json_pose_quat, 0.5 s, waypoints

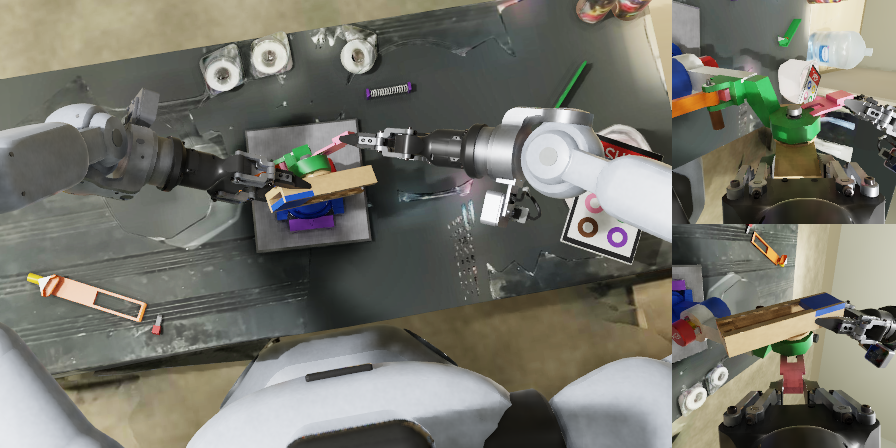R 412 -72 356, 35 82 -44, -6 49 87, 22. L 359 12 337, -25 -83 -50, 10 -53 84, 44. Camera 118 1 1500, 16 -3 -99, -18 -98 0
{"right": {"position": [0.412, -0.072, 0.356], "rotation": [0.170, 0.063, 0.847, 0.499], "gripper": 0.022}, "left": {"position": [0.359, 0.012, 0.337], "rotation": [0.484, 0.865, -0.018, -0.132], "gripper": 0.044}}

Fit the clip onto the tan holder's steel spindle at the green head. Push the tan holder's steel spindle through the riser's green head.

{"right": {"position": [0.410, -0.066, 0.350], "rotation": [0.169, 0.064, 0.847, 0.499], "gripper": 0.000}, "left": {"gripper": 0.000}}
